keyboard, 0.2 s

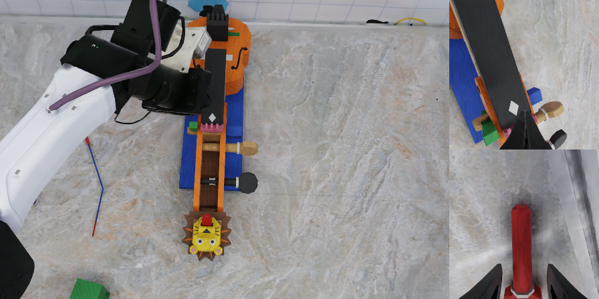R 509 819 307, -1 100 -4, 92 0 -39, 35. L -16 653 431, 54 79 29, 83 -44 -35, 0. Camera 841, 2 88 47, 100 -2 0

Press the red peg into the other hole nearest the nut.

R> f1 x1
